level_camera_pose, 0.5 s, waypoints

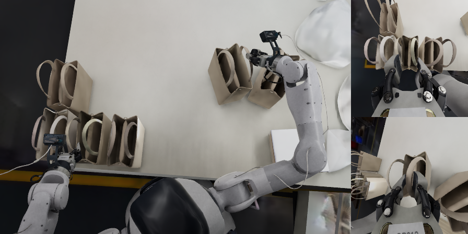R 309 1143 528, -55 62 55, 83 47 30, 16. L -387 1083 140, 1 67 74, 100 0 -1, 41. Camera 1510, 0 97 22, 100 0 0
R577786382445562555583547530016 L403771285501567574600500499041

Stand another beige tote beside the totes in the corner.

R540780393452563561587543524000
